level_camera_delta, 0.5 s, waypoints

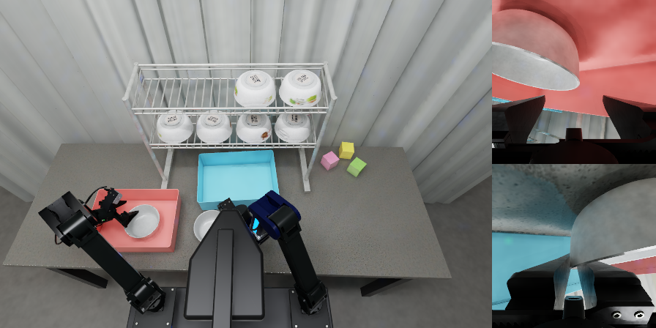R -100 1087 451, -58 61 55, -76 -16 -62, 7. L -480 1051 473, 56 61 56, -78 17 60, 83. Camera 1142, 0 84 55, 100 1 0

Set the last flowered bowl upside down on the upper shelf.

R510440510500500500493 L499500499500500500501
